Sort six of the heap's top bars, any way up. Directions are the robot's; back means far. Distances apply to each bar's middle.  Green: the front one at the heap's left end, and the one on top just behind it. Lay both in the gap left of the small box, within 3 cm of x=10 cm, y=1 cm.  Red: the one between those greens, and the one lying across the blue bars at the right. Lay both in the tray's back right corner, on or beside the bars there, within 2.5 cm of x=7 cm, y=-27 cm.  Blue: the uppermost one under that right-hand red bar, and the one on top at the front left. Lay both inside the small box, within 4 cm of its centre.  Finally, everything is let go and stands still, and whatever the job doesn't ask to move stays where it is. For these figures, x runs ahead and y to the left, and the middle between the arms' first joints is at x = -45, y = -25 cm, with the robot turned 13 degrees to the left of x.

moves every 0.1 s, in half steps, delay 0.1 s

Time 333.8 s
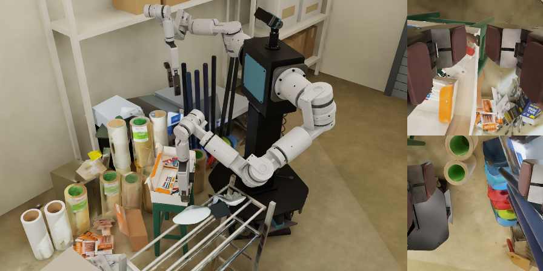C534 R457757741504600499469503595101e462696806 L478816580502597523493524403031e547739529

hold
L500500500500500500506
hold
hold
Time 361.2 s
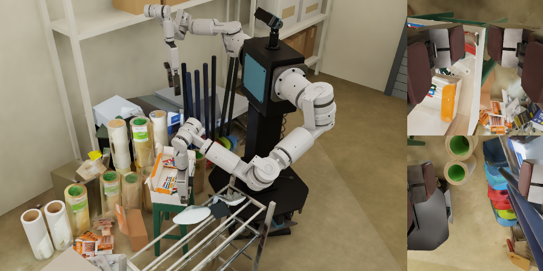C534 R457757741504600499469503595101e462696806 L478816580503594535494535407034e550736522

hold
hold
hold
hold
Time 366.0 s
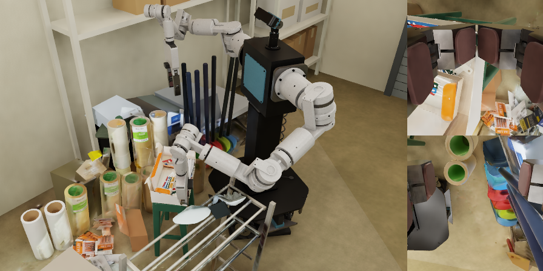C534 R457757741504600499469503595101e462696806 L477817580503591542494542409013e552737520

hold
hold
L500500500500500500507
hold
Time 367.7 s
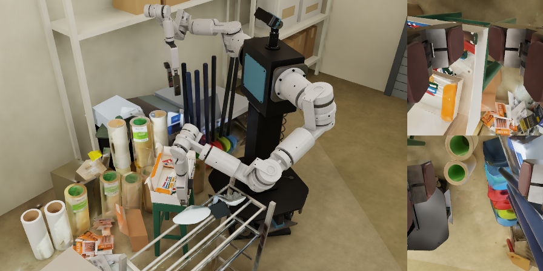C534 R457757741504600499469503595101e462696806 L478817580504591542494542409034e552737520

hold
L500498500500500500507
hold
hold
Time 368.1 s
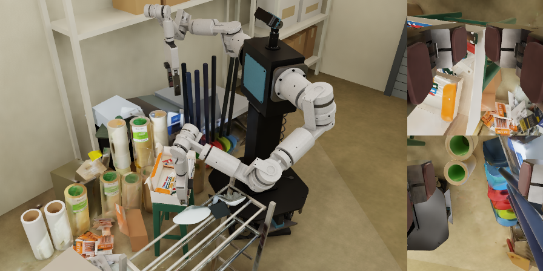C534 R457757741504600499469503595101e462696806 L478817580503591542494542409031e552736520

hold
hold
hold
L500500500500500500505
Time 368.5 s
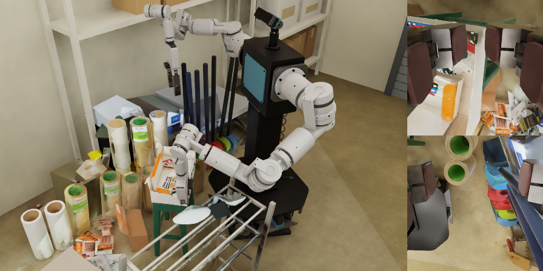C534 R457757741504600499469503595101e462696806 L478817580503591542494542409033e552736520

hold
hold
hold
hold
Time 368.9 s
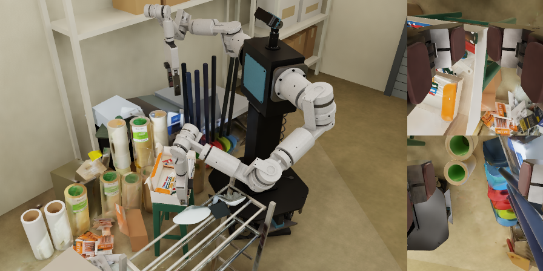C534 R457757741504600499469503595101e462696806 L478817580503591542494542409033e552736520

hold
L500500500500500500505
hold
hold
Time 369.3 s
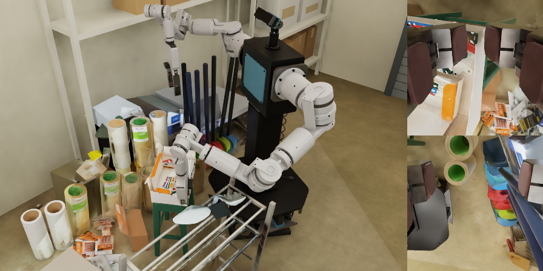C534 R457757741504600499469503595101e462696806 L478817580503591542494542409030e552736520

L500500500500500500505
hold
hold
hold
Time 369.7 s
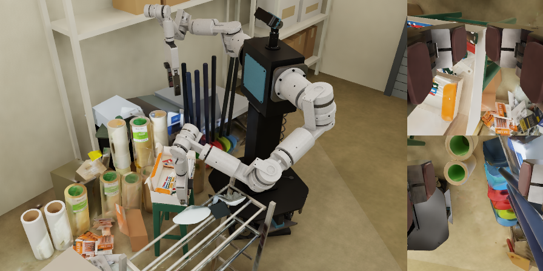C534 R457757741504600499469503595101e462696806 L478817580503591542494542409033e552736520

hold
L500500500500500500505
hold
hold
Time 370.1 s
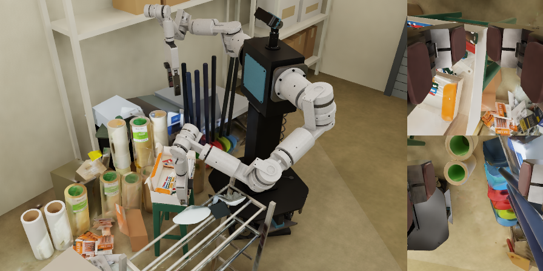C534 R457757741504600499469503595101e462696806 L478817580503591542494542409030e552736520

L500500500500500500506
hold
hold
L500500500500500500505
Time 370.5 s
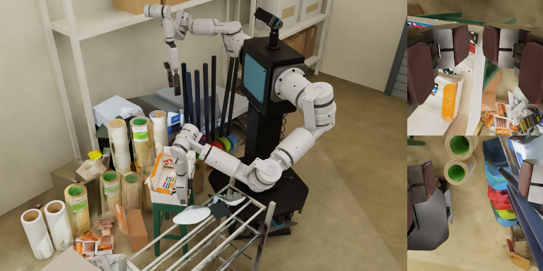C534 R457757741504600499469503595101e462696806 L478817580503591542494542409030e552736520

hold
hold
L500500500500500500505
hold
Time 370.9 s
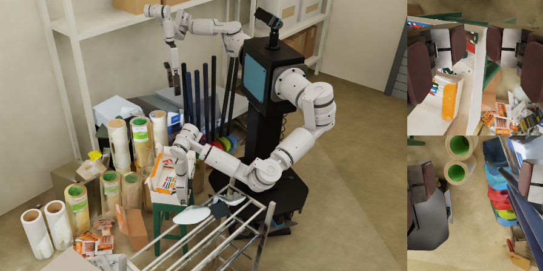C534 R457757741504600499469503595101e462696806 L478817580503591542494542409034e552736520

hold
L501500502500500500505
hold
hold
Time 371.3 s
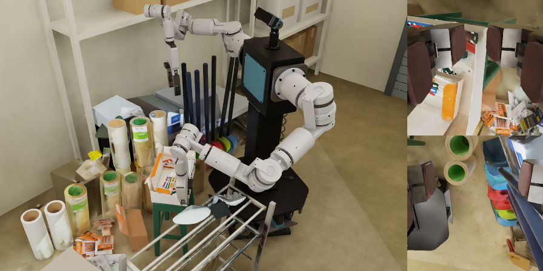C534 R457757741504600499469503595101e462696806 L478817580503591542494542409030e552736520

L500500500500500500507
hold
hold
L500500500500500500507
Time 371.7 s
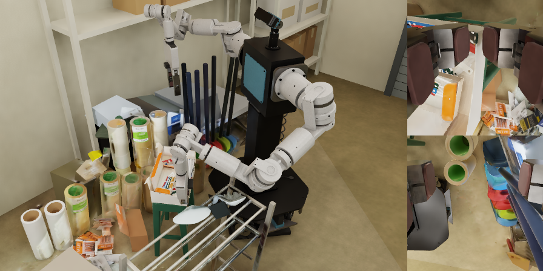C534 R457757741504600499469503595101e462696806 L478817580503591542494542409030e552736520

hold
hold
L500502500500500500507
hold
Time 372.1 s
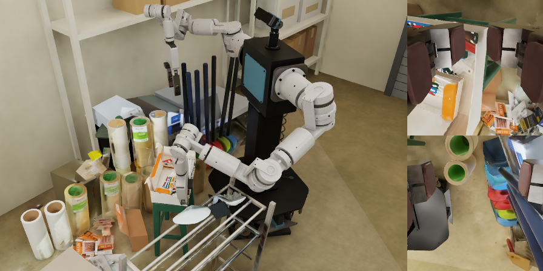C534 R457757741504600499469503595101e462696806 L478817580503591542494542409035e552736520

hold
L500500500500500500507
hold
hold
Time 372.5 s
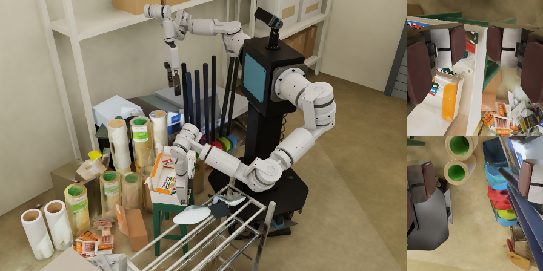C534 R457757741504600499469503595101e462696806 L478817580503591542494542409030e552736520

L500500500500500500507
hold
hold
L500500500500500500508
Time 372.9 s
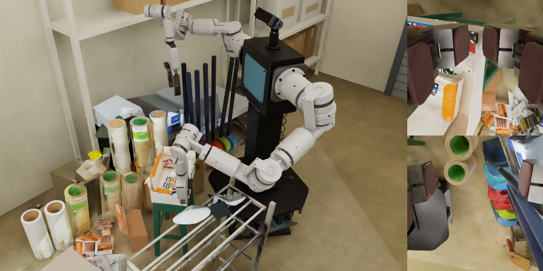C534 R457757741504600499469503595101e462696806 L478817580503591542494542409030e552736520

hold
hold
L500500500500500500506
hold
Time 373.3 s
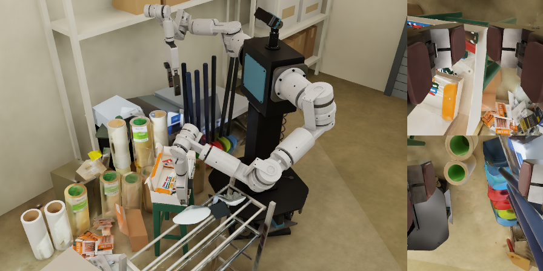C534 R457757741504600499469503595101e462696806 L478817580503591542494542409032e552736520

hold
L500500500500500500505
hold
hold
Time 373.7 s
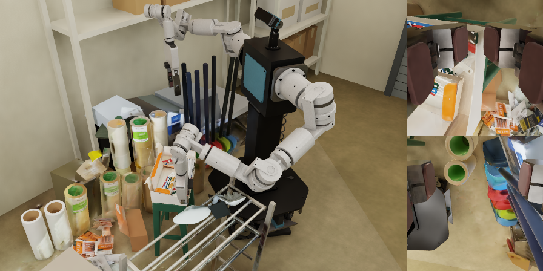C534 R457757741504600499469503595101e462696806 L478817580503591542494542409031e552736520

hold
hold
hold
hold
